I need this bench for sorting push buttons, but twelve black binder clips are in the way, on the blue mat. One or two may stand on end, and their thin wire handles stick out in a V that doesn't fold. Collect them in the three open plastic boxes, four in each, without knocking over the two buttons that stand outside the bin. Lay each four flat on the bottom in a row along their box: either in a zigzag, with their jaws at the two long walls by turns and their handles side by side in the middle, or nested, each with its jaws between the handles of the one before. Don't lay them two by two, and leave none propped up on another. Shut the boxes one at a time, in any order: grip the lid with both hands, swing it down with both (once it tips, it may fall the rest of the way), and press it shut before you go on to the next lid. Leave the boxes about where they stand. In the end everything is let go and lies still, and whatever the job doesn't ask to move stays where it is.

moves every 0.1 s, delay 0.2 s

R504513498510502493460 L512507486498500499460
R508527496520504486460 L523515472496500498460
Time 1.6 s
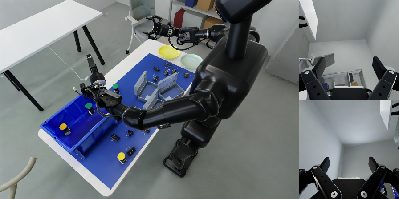C554 R488650511403476507524406525088e607648483 L420653431461480590508402482089e489650332

R512535495526504481462 L530526457486500491460
R512536494529502479481 L533531453476500485460
R512533495530500479492 L536530451471500484460
R511530495530498479500 L536531451469499483468
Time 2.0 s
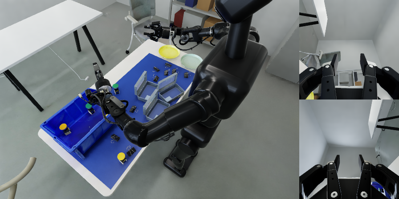C554 R491661509400495507504400495044e612645485 L429661421460496592499400495039e491648315

R511529495530496479500 L534531453468499482486
R510528495529494479500 L532530455468499483500
R510527496529491479500 L531528457469498484500
R510526496529490479500 L531528459469497483500
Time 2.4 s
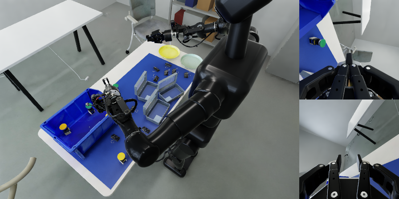C554 R496676507403524508476415453039e615637488 L444675402465546582472412538000e495631296

R510527496527488479500 L530529460468496483500
R509526494526486479500 L530530462469496484500
R508526497526484480500 L524536461467496485500
R507526495524481480500 L522546456462495484500e480435574
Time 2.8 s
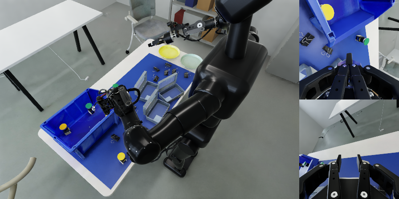C554 R501688506414550508465451420039e613630489 L458689386479583552451445568000e493620297

R508528496522480479500 L515555454460494485500e479448592
R508527496522479479500 L505559451458494487500e483462609
R508528495520477480500 L493549459469496495500e490480587
R508529494518476480500 L487537473483499502500e495497556
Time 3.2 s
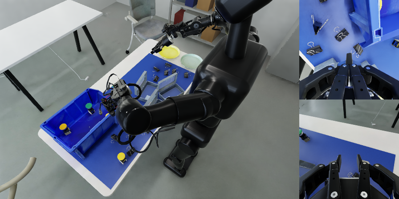C554 R505701504431572507481491402039e605626489 L469706376499598521441482578000e487607314

R510532495517475479500 L493518492495501502500
R510533494515474479500 L502506499
R509531495512476481500
R507528496509479484500 Le503493512
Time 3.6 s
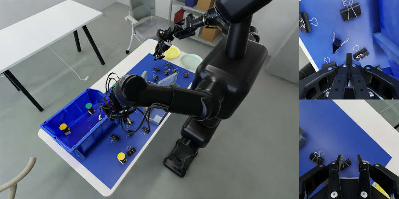C554 R510714502453588506519517403039e593624486 L466718367500600500438500579000e485604334

R503515498505488492500 Le503493512
R500504499502497498500 L498499501
hold
hold
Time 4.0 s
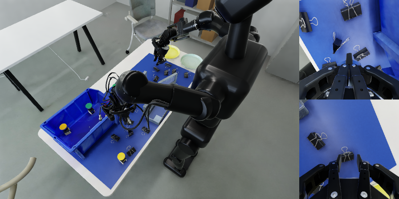C554 R513723500467594506544521412039e582626481 L466719367500600500439500579000e485603336

hold
hold
hold
hold
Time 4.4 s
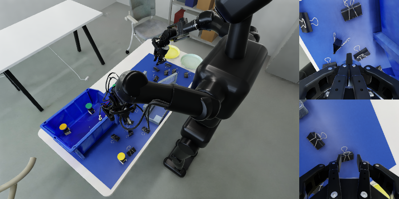C554 R513723500467594506543521412039e582626481 L466719367500600500438500579000e485603336

hold
hold
R498514500 L500512498
R496528500 L500524497
R498532498 L503528496
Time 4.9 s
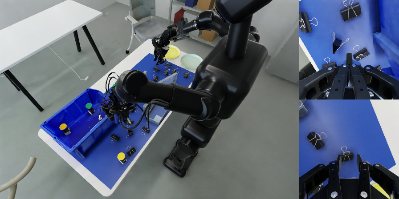C554 R512724501467594507543522412039e581628480 L466720367500600501438499579000e485604337

R499527498 L503525498
R499518499500500499490 L502520499e499512513
R500512498500500499490 L502516499e500509513
R499506499500500500477 L505509494
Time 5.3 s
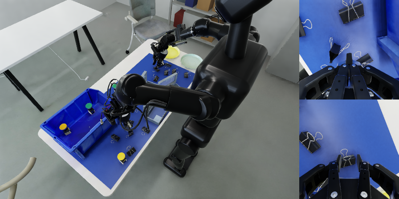C554 R511733501467594507543521412038e578635476 L466729366500600500438500579000e484609339

R500503499500500500482 L509503490
R501501500500499500489 L510500486
R501501499500499500493 L508498486
R501486499500500500493 L508498487
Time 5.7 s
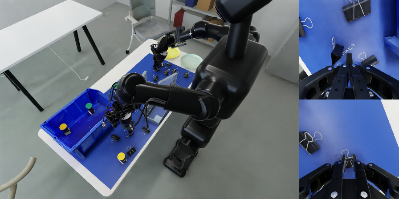C554 R511735501467594507543521412020e577637475 L468732364500600500439500579000e484611341

R500470499500500500493 L509498487
R504454492499502500490 L506486490
R511448482499505500504 L503473493
R518449470497515499500e527452516 L501473489503505503538
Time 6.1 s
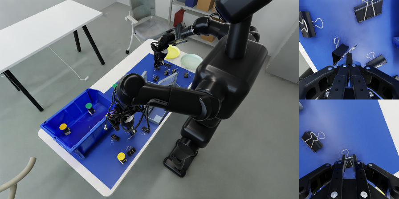C554 R512728499469595507543521412020e580630478 L472730360500600500439500579000e484608337

R523452465496524498500e526462511 L504480482506510505538
R527455461496527497500 L507492479506510504529e505486477
R527457459497529497500 L506500481505509504510e503494482
R532463454497533497490 L504502488503505502500
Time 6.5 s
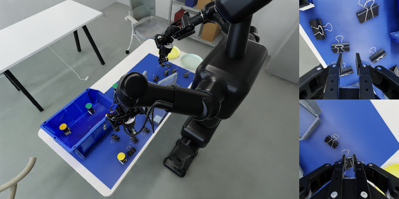C554 R521710488474596511518516403020e589614484 L473722355496600505447493585032e486600330

R539464449498538496490e490432473 L503501495
R550470443499543495504e475407447
R560474445502548493500e469404427
R567483450506553493500e467419418
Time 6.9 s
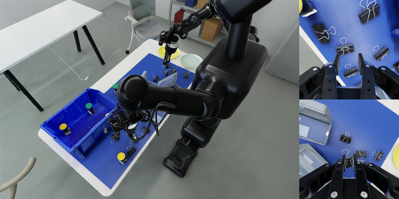C554 R528698468479597510480506402020e590601479 L474722351494599510453489588038e487599326

R569491453510555494490e468441419
R558516461512552495490e455477428
R546538467512547496504e444512441
R525553479510535497500e445538459
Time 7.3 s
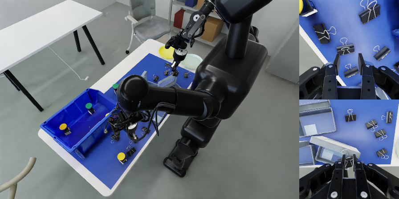C554 R542696450491598517436507423020e580585462 L474722351494599510453489587038e487599326

R506557486506523498500
R496545492502512500500
R497535494500503499500
R498518497
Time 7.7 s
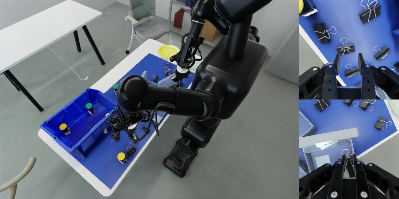C554 R550714443504596529409516461020e562595448 L474722351494599510453489587038e487599326

R499507499
hold
hold
hold
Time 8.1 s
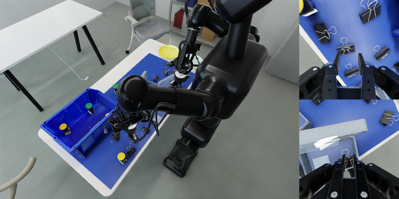C554 R549721441506596529409517463020e558603447 L474722351494599510453489587038e487600326

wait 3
R500510500 L502514499499497500500
R501519501 L504528498499494500500
R506524498 L504530498499495499500
R510523494 L502525499499497499500
R510520493 L500517501500499500490
R506516495 L501511501500500500490
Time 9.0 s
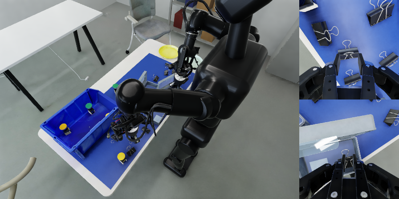C554 R549728442504595530409516462020e557610449 L475731350494599508447489584038e484606329

R502510497 L500505501500500500477
R501507497 L499501502500500500483
R501503499500500501514 L499500502500500501490
R501501499500500500512 L500500502500500501493
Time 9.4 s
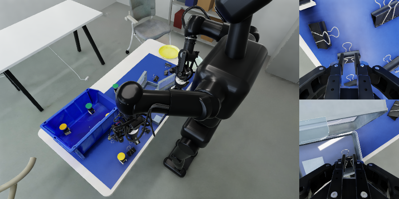C554 R551734441505595529409516462020e557617452 L475735350494599508446490584022e483610330

R501500498499500500508 L500500502500500500493
L500500502500500500493
hold
hold
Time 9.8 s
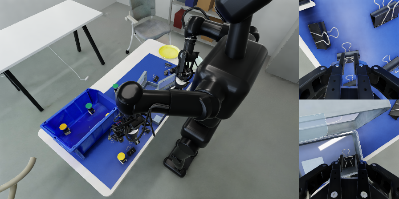C554 R551734441505595529409516462030e557618452 L475735350493599508446489584020e483610330

L500486500
L500471500
R501480498 L511466510500508500490
R500461495 L524468521500515500490
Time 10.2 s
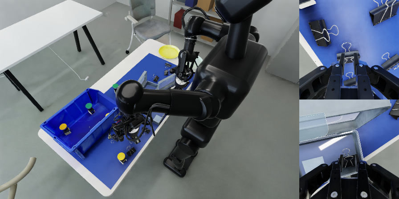C554 R551734440504596529409516462030e558615452 L476730350494599508446490584020e484606330

R507456511497491500500e513446504 L536479533499522500490
R518460528494483500500e526440513 L541490539499526500490
R523471549495480500508 L545494543499529499490e503499537
R520482557493478501508 L543493543499530500490e506499539
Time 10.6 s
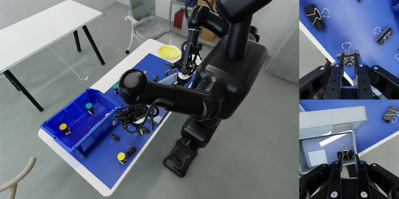C554 R554721441503597525413514453030e562604455 L486722360495600509467490594020e487598334

R514491562493478501506 L541494546500531500490
R506496564493478501500 L539495547500532500490
R497503565494478503500 L537498549500531500490
R493507566495479504500 L534500551500530500490
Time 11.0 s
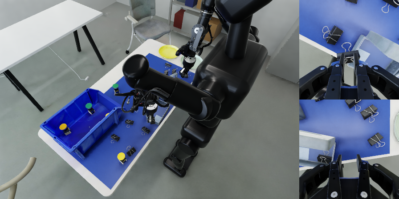C554 R561715462495599513436506424038e576591466 L503719378500600509509491599020e490598350

R491512559496481503500 L529503548501526500490
R489515553497484503500 L523505546501522500490
R489515540497488503500 L517506536500516500490
R492513531498492502500 L514505528501512501490e507513515
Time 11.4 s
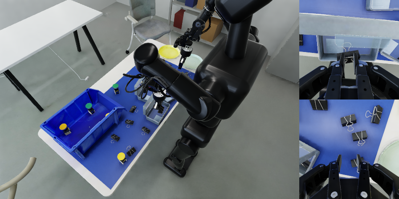C554 R557718485487599502463497407038e585594475 L516719397504599509546490588020e497600366

R496507517500496501500 L507503513500507501490e501509505
R499503507 L503501504
hold
hold
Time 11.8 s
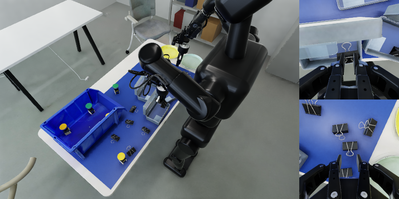C554 R554722495484599498473494404038e584602478 L521721407505599509558490581020e500604373

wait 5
R500514500 L500511499
R499529499 L500521498
R499531496 L505525497
R499526497499500499500 L510523498e496525503
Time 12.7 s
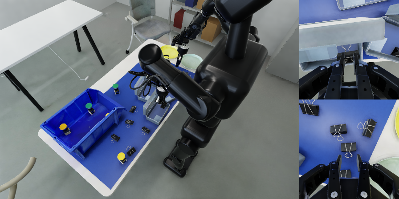C554 R553726496484599499473495404038e583605479 L521723407505599509559490580020e500606373

R498517498499500499490 L509519499e495523500
R499511497499500500490 L506516499
R498504498500500500477 L501511500
R499501499500501500483 L500507499
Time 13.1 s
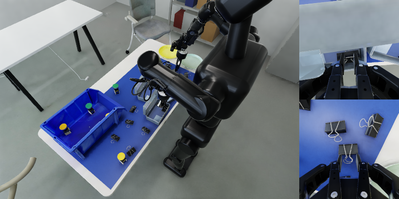C554 R553735496485599498473494404033e581613479 L524732406505599509559490580020e499614374

R498500499500500500490 L499503500501500499514
R499500499500500501493 L499501501501500499511e496504496
R499499499499500501493 L498501500500499500508
R500500498499500500493 L499500500
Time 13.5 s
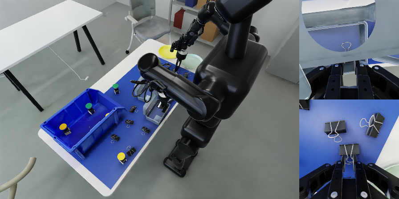C554 R553736496485599499473495404021e580614479 L524734406506599509559489580026e499617375

hold
hold
R500483499
R500466499
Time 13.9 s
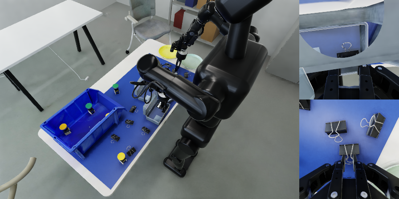C554 R553736495485599498473494404020e581612479 L524734406506599509558489581030e498617374

R508460482501507500490 L498479498
R517464461500514500490 L496458495
R524476443499517499490e520466497 L480462478499500501500
R523485440500518499490e515479498 L467476460497500502500
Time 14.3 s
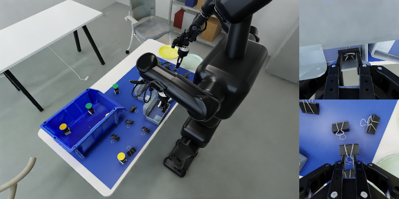C554 R555724490485599500466495406020e584602478 L524729405506599508558490581030e497613372

R515491431498520500490 L460490448495499503508
R508494431498520500490 L460497448495499503508
R493499432499519500490 L460501445494499502506e493486475
R482504435499519499490 L460501446494499502500e495487476
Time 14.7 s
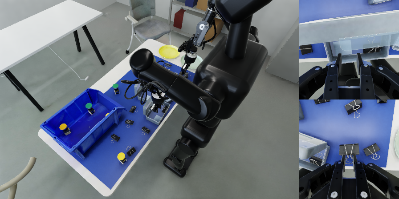C554 R562719466486599505440495420020e586595476 L511721389502600503559496580034e493602361

R468507445499516500490 L459500447494499503500
R460508457499513500490 L460500447495499503500
R460507474499510501490 L460501446495499502500
R466505484500507501490 L460501446494498502500
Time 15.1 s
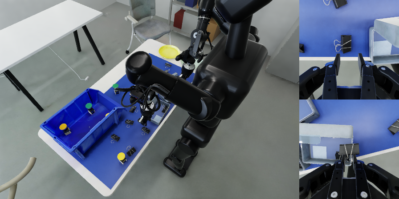C554 R550720442488599508418495442020e573602469 L493722364498600494560506580038e490598350

R482503494500504500490e487500484 L463501449495498503500
R494501497e493495488 L466502452496498502500
R499500503 L474502461497498501500
L479501470498499501500
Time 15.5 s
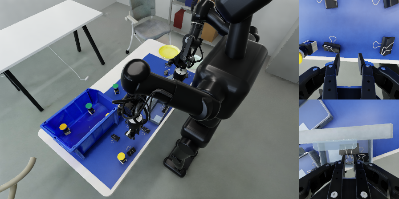C554 R542722438488599508415494448020e567605464 L479722346495599487559513579038e488597341

L491501485
L497500494
hold
hold
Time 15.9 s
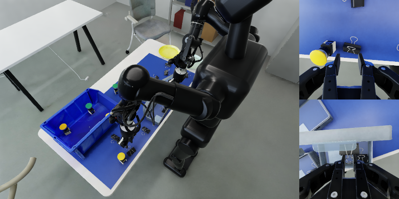C554 R542722438488599508415494448020e566605463 L472722336493599485558516580038e487599336

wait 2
R500510500 L500514498
R499519500501500501490 L500529498
R499524503 L502531498
R497524506 L503526498
R498520506 L502517499499500500490
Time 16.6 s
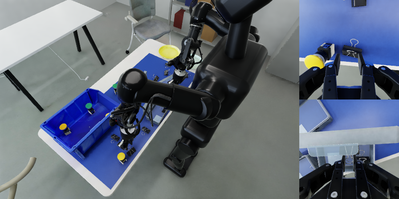C554 R541726439487599509415494448020e565608462 L471729335493599485558516580038e485603337

R500516503 L502511500499500500490
R501511500 L500505501500500500477
R500508499 L500502500500500500483
R500504499499500500514e502506504 L500501501500500500490
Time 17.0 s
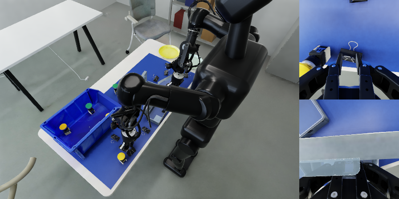C554 R540734440487599509415494448020e563614462 L472735335494599484558517580023e484609339

R501501500499500500512e503504505 L501501501500500500493
R501500500500501500509 L501501501500500500493
L501501501500500500493
R502501498
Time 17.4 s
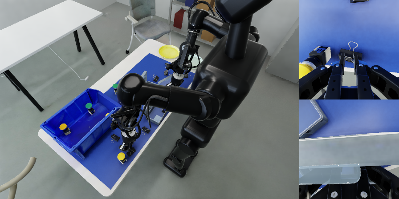C554 R540735441487599509415494448030e564616463 L472735335494599484558517580020e484610339

R502501498
R501500498 L501484501
L501468501
R502479499 L504450510501498500490
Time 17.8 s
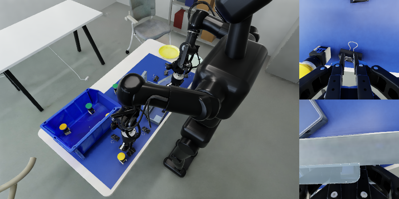C554 R540735441487599509415494448031e564615463 L472734335494599484558516580020e484608338

R504459498 L509442519501496500490
R510445496500504501500 L519450535502495501490
R520442492500508501500 L526461544502494501490e519468509
R527444500499514501508 L534477552501495500490e516481526
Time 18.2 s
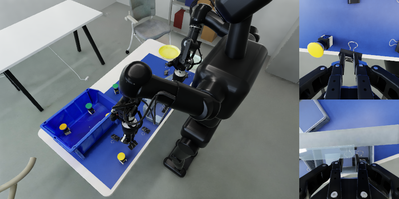C554 R543724439488599509414495449031e567607464 L476716340496599484554515583020e489593337

R529448511499519502508e539453508 L535488554501495500490
R520460535500524503506e546459511 L538496553500496500490
R508471554501525504500 L538499552500496500490e521498552
R502482564500528503500 L538507552500496499490e523505556
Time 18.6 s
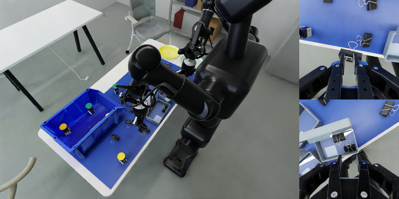C554 R554704441490599510405494470038e579591468 L490707361498599487545513589020e496586346

R499488566500529503500e536489510 L535513553500496500490
R493498567501529504500e519496505 L533522546500496500490
R488505567502528504500 L531529539500497500490
R485518561501528503500 L524528527499498499490
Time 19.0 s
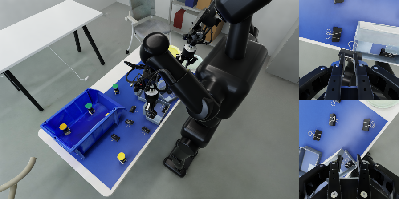C554 R555697465492599514401490508039e595585474 L504711382500599488536511592020e503589365

R482527557500528503500 L519524519499498499490
R479535552500526503500 L509513508
R476538549501524503500e469537504 L505505501
R478537544501521502500e469538501
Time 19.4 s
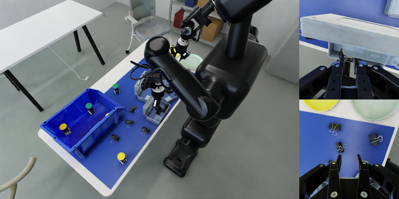C554 R548705489493598518412485545039e593592478 L513720393501599488533511594020e506598375

R479533543502517502500
R484527532501509501500
R487521524 Le495503497
R493511513 Le495503497
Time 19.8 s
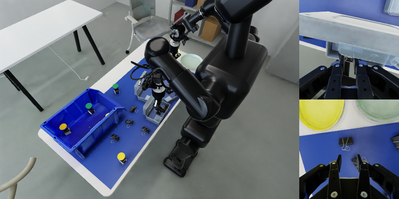C554 R539718507494598520428482567039e583607479 L513721393501599488533511594020e506599376

R498504506
hold
hold
hold
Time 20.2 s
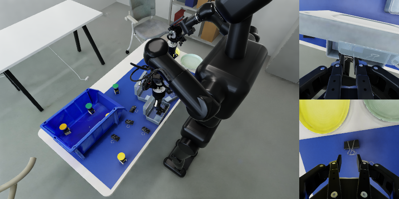C554 R537722511495598520429482568039e580614479 L514721393501599488533511594020e505600376

R499514503 L499509500
R499529504 L499519499
R501532502 L504524496
R500526502 L509524494
R499516502500501501490 L508520495
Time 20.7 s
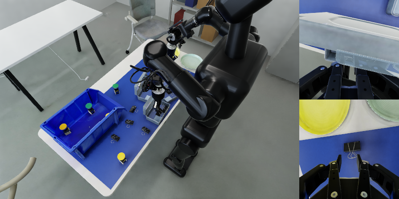C554 R537729512495598521429482568039e578619478 L513725393501599488532511594020e504604376

R499510500500501500490 L505517497e492519498
R499504500500500500477 L502511500e491515495
R499502500500500500483 L503507499
R500500500500500500490 L500503500500501500514
